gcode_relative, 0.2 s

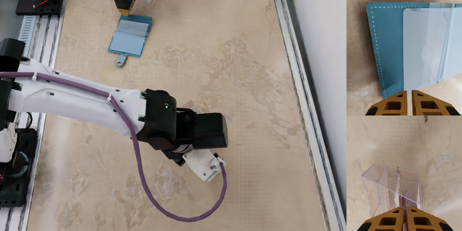R 438 -275 84, 30 29 -91, -70 -58 -41, 0. L 255 185 39, -10 -41 -91, -22 -88 42, 0. Camera 382 -537 753, 2 44 -90, 100 -3 1

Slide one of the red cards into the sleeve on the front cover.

T1 G91 G1 X-6.6 Y-5.6 Z17.1 A-0.1 B-0.3 C0.2 S0.0
